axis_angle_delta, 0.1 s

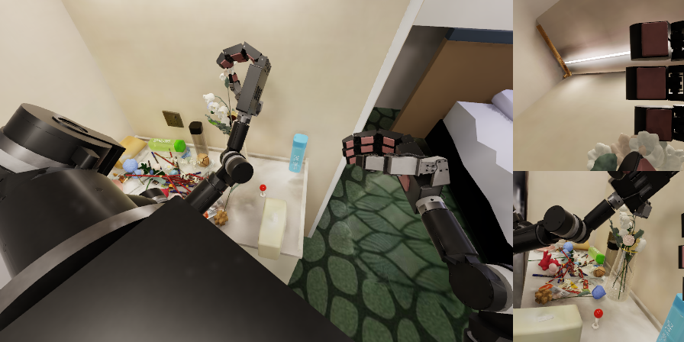R 545 75 414, 10 83 54, 54 41 -73, 83, tips -31 89 164, -3 175 199, -8 199 174, -6 219 146. L 593 548 504, 76 64 0, 11 -13 -99, 19, tips -18 -101 153, -33 -122 141, -41 -136 113, -40 -154 87. Base. Head 39 49. Camera 99 40 787, 51 41 -75, 63 -78 0

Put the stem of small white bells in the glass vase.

right position: 0.0 0.0 0.0; rotation: 0.83 0.52 0.21 0.1; gripper: 8.2; thumb: -0.1 0.0 0.0; index: 0.0 0.0 0.0; middle: 0.0 0.0 0.0; ring: 0.0 0.0 0.0
left position: -0.1 -0.1 -1.0; rotation: 0.88 -0.46 -0.03 0.4; gripper: 1.9; thumb: 0.0 0.0 0.0; middle: 0.0 0.0 0.0; ring: 0.0 -0.1 0.1
base: 0.0 0.0 0.0
head: -0.1 -0.1
